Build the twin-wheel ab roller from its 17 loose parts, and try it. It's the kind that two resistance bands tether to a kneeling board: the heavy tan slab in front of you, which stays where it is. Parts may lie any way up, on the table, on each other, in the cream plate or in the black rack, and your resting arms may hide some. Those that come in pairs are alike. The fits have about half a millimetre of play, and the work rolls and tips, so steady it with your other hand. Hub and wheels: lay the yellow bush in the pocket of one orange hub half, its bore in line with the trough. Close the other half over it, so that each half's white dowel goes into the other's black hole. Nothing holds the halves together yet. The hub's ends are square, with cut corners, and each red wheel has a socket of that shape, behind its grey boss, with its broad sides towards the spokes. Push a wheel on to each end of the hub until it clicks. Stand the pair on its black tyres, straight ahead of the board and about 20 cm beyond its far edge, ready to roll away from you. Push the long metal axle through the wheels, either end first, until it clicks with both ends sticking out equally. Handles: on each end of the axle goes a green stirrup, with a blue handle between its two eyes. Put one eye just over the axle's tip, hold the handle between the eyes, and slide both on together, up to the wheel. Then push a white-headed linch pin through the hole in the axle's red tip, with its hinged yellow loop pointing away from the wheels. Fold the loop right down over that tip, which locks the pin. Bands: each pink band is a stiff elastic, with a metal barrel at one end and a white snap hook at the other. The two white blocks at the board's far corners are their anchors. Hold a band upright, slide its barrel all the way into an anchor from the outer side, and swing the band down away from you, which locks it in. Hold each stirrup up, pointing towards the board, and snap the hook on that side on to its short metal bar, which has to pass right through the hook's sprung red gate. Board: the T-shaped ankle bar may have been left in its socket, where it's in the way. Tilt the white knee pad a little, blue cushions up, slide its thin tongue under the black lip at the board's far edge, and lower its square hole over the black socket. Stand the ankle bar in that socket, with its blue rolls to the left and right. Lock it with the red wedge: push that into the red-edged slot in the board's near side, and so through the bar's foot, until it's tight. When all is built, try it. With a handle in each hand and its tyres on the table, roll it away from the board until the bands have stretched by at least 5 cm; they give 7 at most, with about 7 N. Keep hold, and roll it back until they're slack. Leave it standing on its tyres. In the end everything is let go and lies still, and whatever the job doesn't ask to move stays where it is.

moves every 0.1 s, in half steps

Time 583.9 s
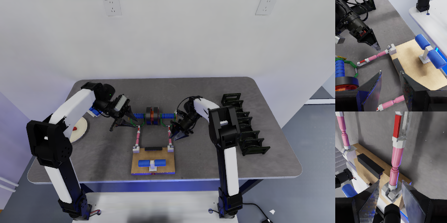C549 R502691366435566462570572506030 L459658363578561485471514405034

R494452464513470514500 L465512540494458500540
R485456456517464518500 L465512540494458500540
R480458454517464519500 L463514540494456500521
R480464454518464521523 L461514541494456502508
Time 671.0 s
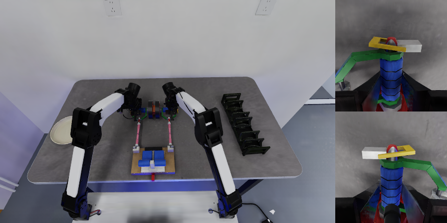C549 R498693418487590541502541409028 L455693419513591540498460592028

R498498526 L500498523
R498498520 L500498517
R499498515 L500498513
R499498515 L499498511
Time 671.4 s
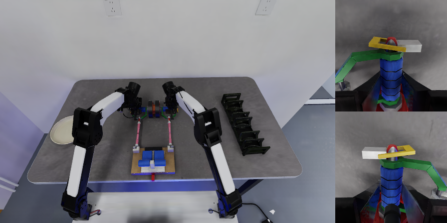C549 R498693419488590541502541409028 L455693421513591540498460592028

R499498515 L499498511
R498498513 L499498511
R499498515 L499498511
R499498515 L499498511
R498498513 L499498511
R499498515 L499498511
R499498515 L501498510
R499498515 L501498510
R498498513 L499498509
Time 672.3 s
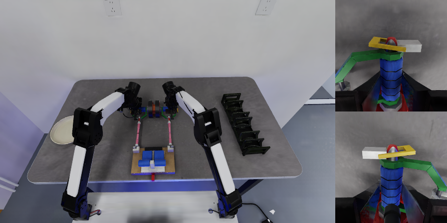C549 R498693419488590541502541409028 L455693421513591540498460592028

R498498513 L501498508
R498498513 L501498508
R498498513 L501498508
R498498513 L501498508
R498498513 L499498509
R498498513 L501498508
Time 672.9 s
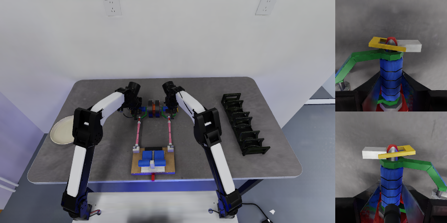C549 R498693420488590542502542409028 L455693421513590541498459591028

R499498509 L499498504
R500498506
R499498504
R499498504
R499498504
R499498504
R499498504
R499498504
R499498504
hold
R499498504
hold
R499502503 L500502500
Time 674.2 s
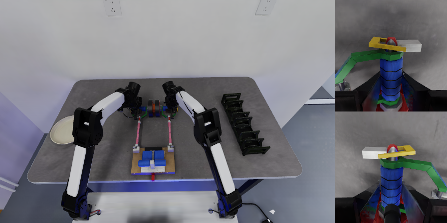C549 R498693420488590543502543410028 L455693422513590541498458591028

R499504503 L500506500
R499504503 L500504500
L501504497
R499502490 L501506489
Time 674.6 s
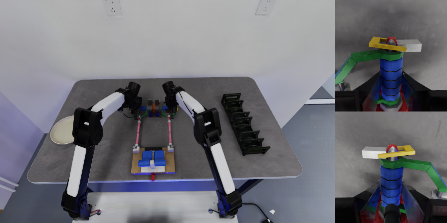C549 R498693421488589544502544410028 L455693422513590542498458591028

R500502483499500498490 L502506480
R500502470 L502504468
R502504461 L503506459
R501504460 L502506457
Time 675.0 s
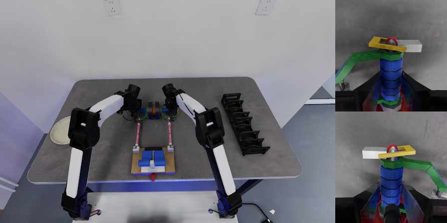C549 R498693416488589544503545411028 L455693417513589543498457590028

R501504460 L502506457
R502502457 L504506456
R502504457 L502504457
R502504470 L502506468
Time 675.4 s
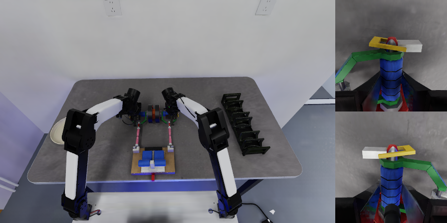C549 R498693410488589545502545411028 L456693411513589544497456590028

R502502474 L503506472
R501504472496502499490 L503506472
R502504470495502498490 L502506470494502500490
R503504472 L503506472494502500490
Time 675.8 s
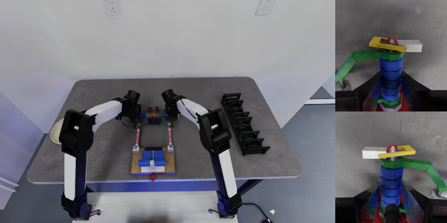C549 R498693407488589545502546411028 L456693408512589544497456590028

R504504480 L502506476494502500490
R503504478 L502506476494502500490
R502504476 L504506473494502500490
R504504473493502498490 L503504472494502500490
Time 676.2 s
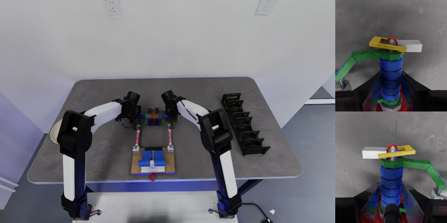C549 R498693405489589545502546411028 L456693406512589545497455589028

R503504478493500498490 L502506476492502501490
R505502484 L502506480492502501490
R503502484 L502506482492502501490
R503504484 L502506482492502501490
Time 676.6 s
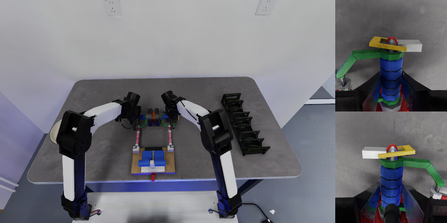C549 R498693404489589545502545411028 L456693405512589545497455589028

R503504484 L502504482492502501490
R503504484 L502506482492502501490
R503504484 L502506482492502501490
R503504484 L502506482492502501490
R501502485 L502506482494502500490
R501502489 L500506483493502498490
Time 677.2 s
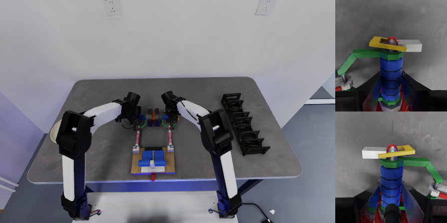C549 R498693403489589544502545411028 L456693405512589544497456590028

R502502493 L502504487494502500490
R501502496 L502504489494502500490
R500502494 L501504489494502500490
R501502496 L501504489
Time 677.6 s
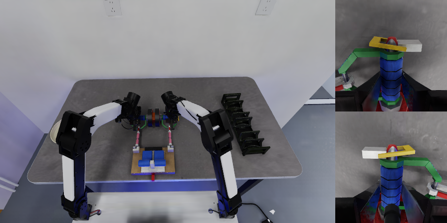C549 R498693403489589544502544410028 L456693404512589543498457590028

R501502496 L501504491
R501502496 L501506491
L501504491
R501502496 L501504491
L501506491
L501504491
L501504491
R499500498 L502504493
L501502497
R500500500500500500522 L501502497496502499523
R500500500500500500522 L501504497497502499523
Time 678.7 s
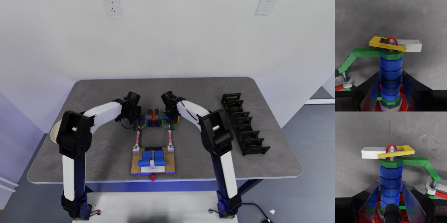C549 R499693402489590543502543410039 L456693405512590543498457590039

R498500501500500500517 L501504496497502499518
R498496507 L500504494
R498494507 L499506492
R499494509 L499506492
R499496509 L499506492
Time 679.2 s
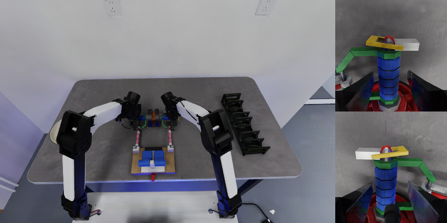C549 R499694401490590542503542409048 L456693405513589543498457590049

R499484503 L497494486
R501472497 L495482480
R503456490 L494464477
R504444486 L493452473
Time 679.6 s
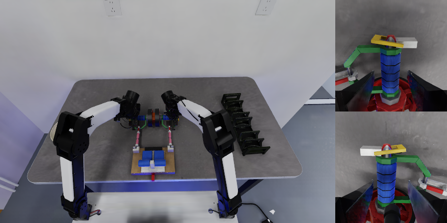C549 R499690400490590541503542409048 L456690403513590542498458591049

R511440482 L487448468
R518440479 L483448463
R533436474 L471442457
R543432471 L459438455
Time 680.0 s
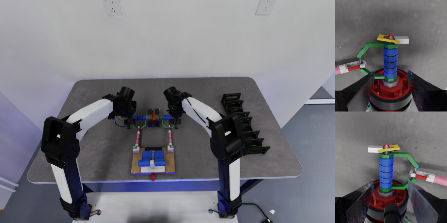C549 R503678393490590542503542409048 L451677396513589543497457590049

R555434469 L447442451
R560440465 L442448448
R555456469 L446462453
R543466477 L457474462
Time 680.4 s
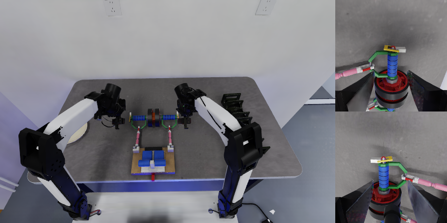C549 R514668386490590542502542409048 L441667389513589543497457590049

R533476485 L468484469
R526478489 L474486473
R517482494 L483488481
R514484497 L486490484
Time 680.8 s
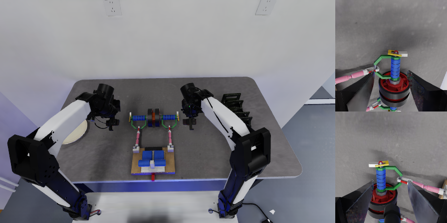C549 R519665383490590542502542409048 L436665385513590542497458591049

R514486497 L488492485
R515486499 L487492486
R513484500 L488492485
R512484498 L488492485
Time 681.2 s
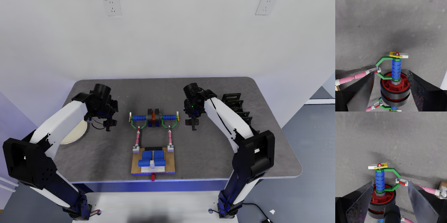C549 R522664382490590541502542409048 L434664384513590542497458591049

R512484498 L488492485
R509486501 L490492489
R504490505 L495496491
R502492506 L500498494
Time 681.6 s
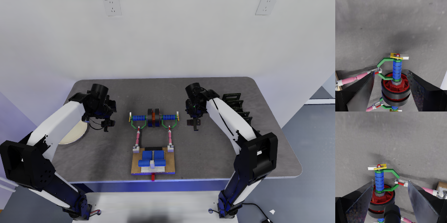C549 R523663381490590541502542409048 L432663382513590542497458591049

R500492506 L500498494
R500490506 L500498494
R500490506 L501496496
R500490506 L501496496
R500490506 L501496496
R500490506 L501496496
R500492506 L501496496
R500494506 L501496496
R499496504 L499498498
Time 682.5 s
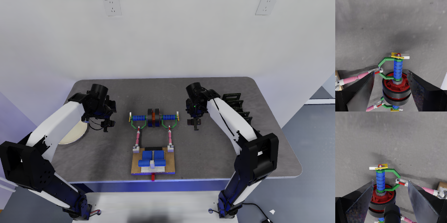C549 R523662381489590542502543410048 L433663382513590542498458591049

hold
hold
hold
hold
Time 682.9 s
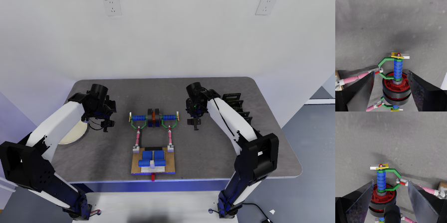C549 R523662381489590543502543410048 L433663382514590542498458591049

hold
hold
hold
hold
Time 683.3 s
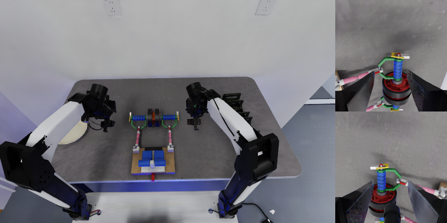C549 R523662381489590543502543410048 L432663382514590542498458591049

hold
hold
hold
hold
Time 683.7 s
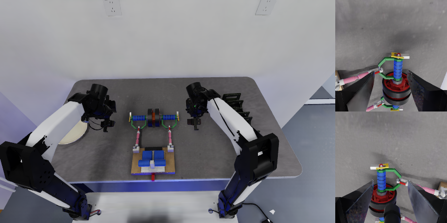C549 R523662381489590543502543410048 L432663382514590542498458591049

done
